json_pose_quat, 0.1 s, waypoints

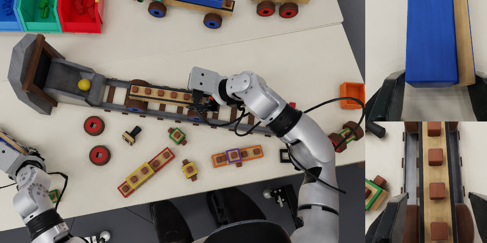R 368 0 94, 23 67 -71, 94 -33 -1, 51. L 303 445 24, 49 50 -71, 70 -71 -1, 46. Camera 138 62 822, 23 -4 -97, -17 -98 0
{"right": {"position": [0.368, 0.000, 0.094], "rotation": [0.224, -0.755, -0.533, -0.310], "gripper": 0.051}, "left": {"position": [0.303, 0.445, 0.024], "rotation": [0.146, -0.856, -0.351, -0.349], "gripper": 0.046}}

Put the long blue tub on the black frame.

{"right": {"rotation": [0.221, -0.753, -0.537, -0.309], "gripper": 0.064}, "left": {"position": [0.305, 0.445, 0.024], "rotation": [0.139, -0.859, -0.351, -0.346], "gripper": 0.000}}
